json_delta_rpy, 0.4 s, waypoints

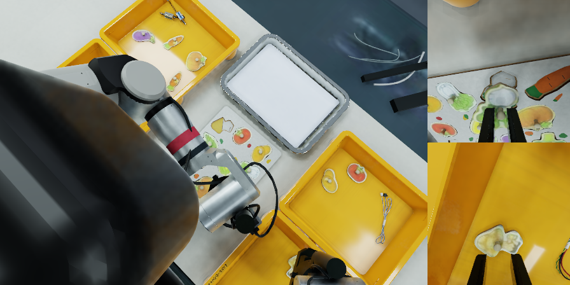R 213 -367 45, 2 -5 -100, -92 -39 0, 22. L 234 -96 54, 12 2 -99, -98 16 -12, 10. Camera 175 -91 855, 16 15 -98, 69 -72 0

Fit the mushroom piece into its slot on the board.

{"right": {"position": {"x": 1.5, "y": 0.7, "z": -13.6}, "rotation": {"roll": 0.0, "pitch": 0.1, "yaw": 0.0}, "grip": 0.37}, "left": {"position": {"x": 3.3, "y": -0.4, "z": -14.3}, "rotation": {"roll": 0.0, "pitch": 0.0, "yaw": -0.1}, "grip": 0.00}}
